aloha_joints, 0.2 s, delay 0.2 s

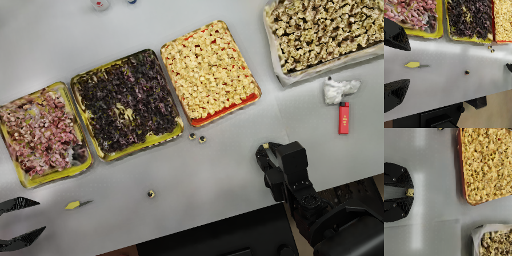R joints 39 -12 4 -133 -18 51 -13, 265 -219 14, 57 2 -82, 4 -100 0, 14. L joints 34 67 7 -97 12 -14 -63, 260 337 99, 0 -65 -76, -100 0 -1, 50. Camera 284 -79 847, 10 3 -99, -28 -96 -6
[0.598, 1.173, 0.120, -1.694, 0.217, -0.246, -1.102, 0.54, 0.682, -0.216, 0.065, -2.318, -0.317, 0.887, -0.232, 0.15]

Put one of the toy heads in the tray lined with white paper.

[0.598, 1.173, 0.120, -1.694, 0.217, -0.246, -1.102, 0.55, 0.690, -0.216, 0.062, -2.344, -0.325, 0.905, -0.240, 0.00]
